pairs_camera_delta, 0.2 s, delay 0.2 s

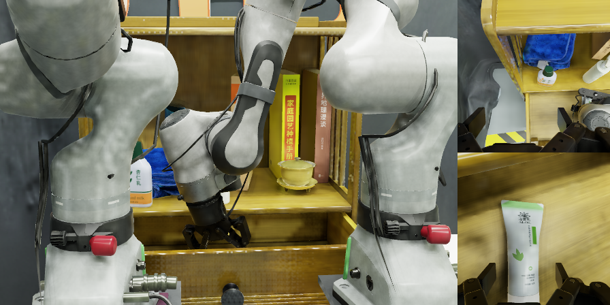R -5 240 1269, 30 88 36, 93 -18 -33, 75. L -275 -221 1122, -4 75 66, 100 1 5, 88. Camera 416, 0 -98 -22

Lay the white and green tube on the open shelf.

R: position x=+3 y=+16 z=+8 rotation rx=+0.2 ry=+0.0 rz=+0.1 grip=-1
